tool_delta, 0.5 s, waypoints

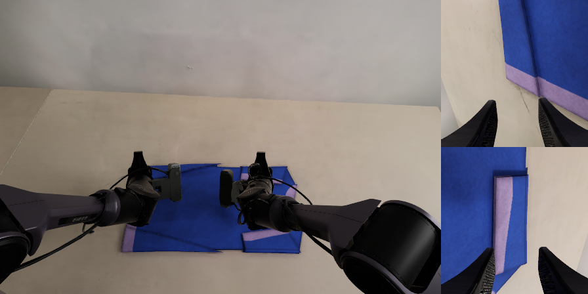R 109 649 359, 20 72 67, 2 -68 73, 35. L -207 636 351, -25 72 65, 3 68 -73, 35. Camera 708, 0 81 58, 100 0 0

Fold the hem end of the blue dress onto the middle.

R452525458526511512501 L483507487463481436501
